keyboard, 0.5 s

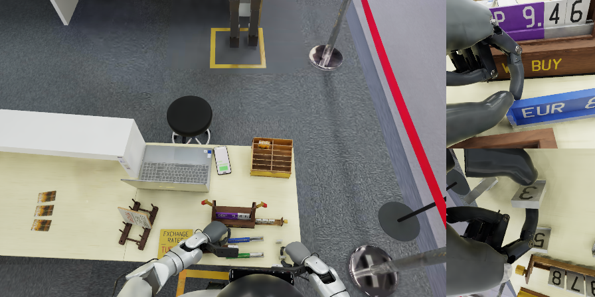R 255 1361 185, -37 93 0, -5 -2 100, 22, tips 67 96 114, 65 118 142, 46 91 76, 21 106 83, 1 113 79. L 17 1340 259, 43 90 -11, -38 7 -92, 0, tips 58 -117 75, 55 -127 120, 32 -104 59, 13 -114 66, -8 -116 61. Camera 1385, 0 88 47, 100 0 0

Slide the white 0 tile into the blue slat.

R> r18 z5 thumb 0 -1 1
